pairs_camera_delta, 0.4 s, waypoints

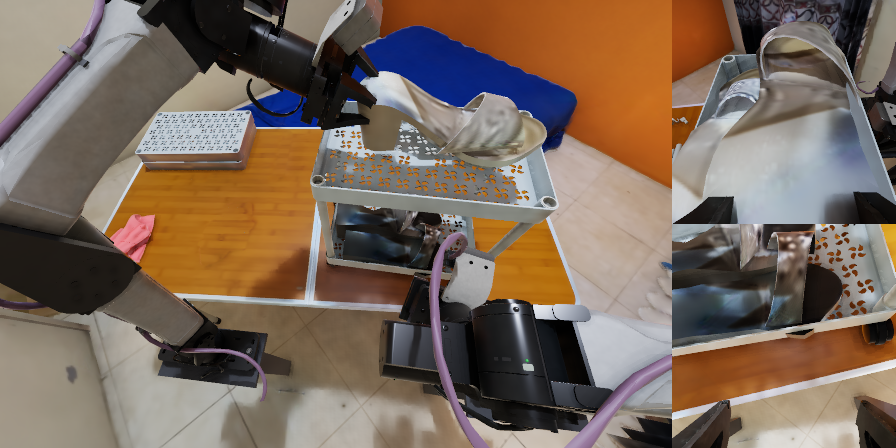R 165 115 442, 11 -16 98, 95 30 -6, 65. L 56 -154 339, 93 29 23, -16 87 -47, 41. Camera 620, -5 -50 -86

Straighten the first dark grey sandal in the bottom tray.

R: position x=+7 y=-2 z=+40 rotation rx=+3.6 ry=+7.7 rz=-0.9 grip=-1 | L: position x=-9 y=+11 z=-6 rotation rx=-2.3 ry=+0.1 rz=+1.3 grip=-41
